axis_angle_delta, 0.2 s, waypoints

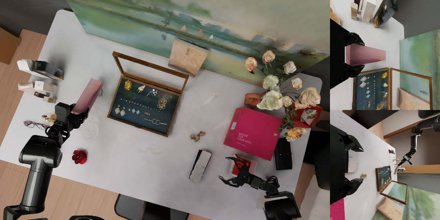R 301 -182 179, 0 92 -39, 100 -2 -7, 85. L 313 553 156, 66 6 -75, 7 -100 -2, 63. Camera 393 138 1171, 6 3 -100, 36 -93 0

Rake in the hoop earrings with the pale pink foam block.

right position: 0.0 0.0 0.0; gripper: 8.6
left position: -0.6 0.6 -1.4; rotation: 0.10 -0.44 0.89 7.9; gripper: 2.4
